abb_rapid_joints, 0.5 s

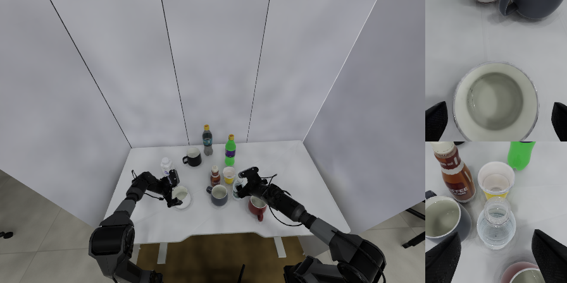R joints 37 78 -57 -17 33 23, 323 -118 178, 63 26 -73, 40 -92 1, 69. L joints 0 94 -65 -33 59 86, 336 208 97, 15 -47 -87, -94 -35 3, 99. Camera -77 25 891, 69 -1 -72, -4 -100 -3
T_ROB_R: MoveAbsJ [37.3,77.5,-57.4,-17.4,32.9,22.7], vmax, fine, tool0;
T_ROB_R: g_MoveTo 68.8;
T_ROB_L: MoveAbsJ [0.1,94.3,-65.1,-32.9,59.2,85.7], vmax, fine, tool0;
T_ROB_L: g_MoveTo 99.1;

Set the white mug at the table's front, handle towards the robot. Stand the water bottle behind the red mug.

T_ROB_R: MoveAbsJ [35.7,82.5,-60.3,-16.8,29.0,21.8], vmax, fine, tool0;
T_ROB_R: g_MoveTo 68.1;
T_ROB_L: MoveAbsJ [-1.4,97.3,-62.9,-34.5,54.3,89.5], vmax, fine, tool0;
T_ROB_L: g_MoveTo 99.5;
